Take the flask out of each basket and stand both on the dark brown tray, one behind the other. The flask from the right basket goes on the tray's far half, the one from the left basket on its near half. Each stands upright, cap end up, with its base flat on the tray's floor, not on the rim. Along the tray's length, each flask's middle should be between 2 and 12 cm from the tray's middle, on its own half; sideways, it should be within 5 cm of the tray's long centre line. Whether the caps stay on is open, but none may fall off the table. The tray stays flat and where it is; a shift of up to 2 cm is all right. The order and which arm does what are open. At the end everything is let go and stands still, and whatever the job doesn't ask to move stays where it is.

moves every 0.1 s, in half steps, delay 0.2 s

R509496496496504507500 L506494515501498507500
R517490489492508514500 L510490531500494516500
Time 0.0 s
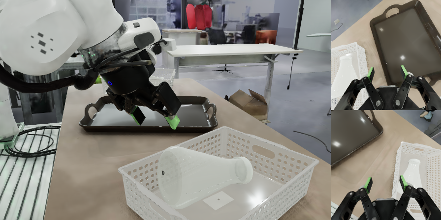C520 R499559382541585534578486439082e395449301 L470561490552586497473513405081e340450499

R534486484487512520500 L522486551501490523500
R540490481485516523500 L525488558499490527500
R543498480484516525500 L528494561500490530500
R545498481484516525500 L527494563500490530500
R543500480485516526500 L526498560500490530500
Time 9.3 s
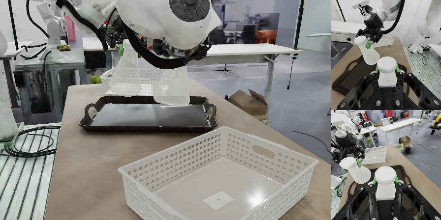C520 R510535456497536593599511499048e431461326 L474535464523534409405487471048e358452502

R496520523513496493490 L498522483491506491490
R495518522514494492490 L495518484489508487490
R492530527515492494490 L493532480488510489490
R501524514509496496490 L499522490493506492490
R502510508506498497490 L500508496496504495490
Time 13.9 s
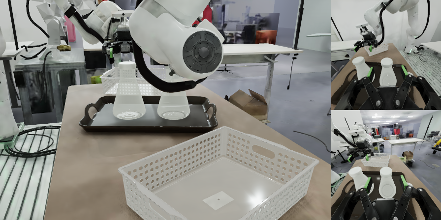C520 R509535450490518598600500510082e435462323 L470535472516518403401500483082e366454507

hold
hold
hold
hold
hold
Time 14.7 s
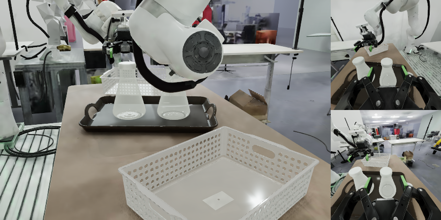C520 R509535450490518598600500510082e435462323 L470535472516518403401500483082e366454507

done
